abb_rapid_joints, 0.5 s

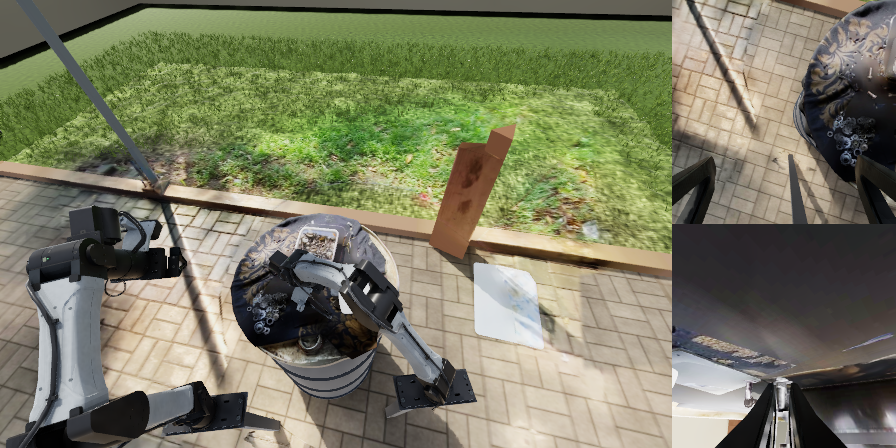R joints 50 136 108 -62 30 -92, 357 -16 29, 38 -32 -87, 62 78 -2, 12. L joints 12 77 99 -83 5 10, 281 355 320, 49 2 -87, 1 -100 -1, 98. Camera -84 -56 877, 63 -3 -78, -9 -100 -3
T_ROB_R: MoveAbsJ [49.8,136.4,107.9,-61.6,29.7,-92.2], vmax, fine, tool0;
T_ROB_R: g_MoveTo 11.9;
T_ROB_L: MoveAbsJ [12.0,77.3,98.8,-82.7,5.0,10.2], vmax, fine, tool0;
T_ROB_L: g_MoveTo 98.2;

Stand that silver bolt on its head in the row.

T_ROB_R: MoveAbsJ [49.6,136.1,105.9,-58.8,29.9,-92.5], vmax, fine, tool0;
T_ROB_R: g_MoveTo 7.3;
